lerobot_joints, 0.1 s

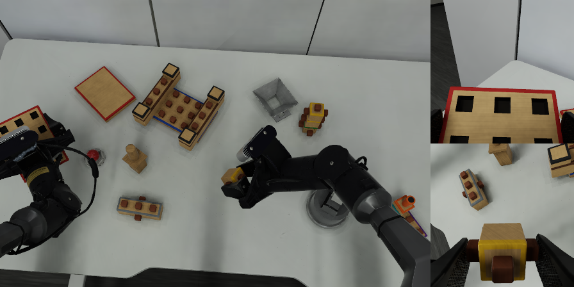R joints 23 97 -60 56 46 -66, 294 -30 169, 9 71 -70, 82 -45 -35, 54. L joints -12 91 -26 -60 -57 28, 354 397 177, 76 59 -27, 60 -80 -3, 95. Camera 28 -14 943, 40 4 -92, 9 -100 0
{"right_j1.pos": 23.4, "right_j2.pos": 97.4, "right_j3.pos": -59.7, "right_j4.pos": 56.4, "right_j5.pos": 46.3, "right_j6.pos": -66.4, "right_grip.pos": 54, "left_j1.pos": -11.5, "left_j2.pos": 90.9, "left_j3.pos": -26.4, "left_j4.pos": -60.0, "left_j5.pos": -57.3, "left_j6.pos": 28.1, "left_grip.pos": 95}

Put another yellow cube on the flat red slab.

{"right_j1.pos": 23.4, "right_j2.pos": 97.4, "right_j3.pos": -59.7, "right_j4.pos": 56.4, "right_j5.pos": 46.3, "right_j6.pos": -66.4, "right_grip.pos": 12, "left_j1.pos": -8.0, "left_j2.pos": 93.4, "left_j3.pos": -25.1, "left_j4.pos": -63.8, "left_j5.pos": -47.8, "left_j6.pos": 26.5, "left_grip.pos": 54}
